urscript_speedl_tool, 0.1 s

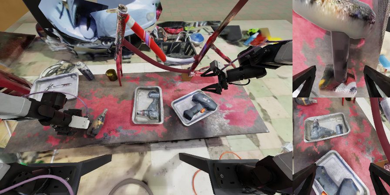R 305 396 288, -72 67 17, 24 2 97, 89. L -386 540 102, -5 100 3, -5 3 -100, 79. Camera 641, 1 90 44, 100 -1 0

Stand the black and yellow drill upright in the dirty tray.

speedl(in_tool([0.000, 0.000, 0.000, 0.00, 0.00, 0.00]), a=5) # right
rq_move(0) # right
speedl(in_tool([0.003, -0.001, 0.102, 0.03, 0.01, 0.00]), a=5) # left
rq_move(32) # left
